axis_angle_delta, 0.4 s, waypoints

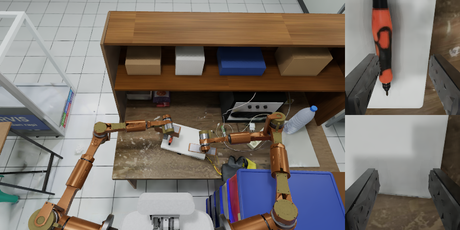R 427 -208 94, 29 -5 -95, -19 -98 0, 33. L 533 -5 96, 9 -3 -100, 30 95 0, 34. Camera -6 -6 1338, 48 -2 -88, -1 -100 2

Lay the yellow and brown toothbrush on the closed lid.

right position: 0.0 0.0 0.0; gripper: 3.2
left position: 0.0 4.5 1.5; rotation: -0.76 0.22 0.62 0.3; gripper: 3.2
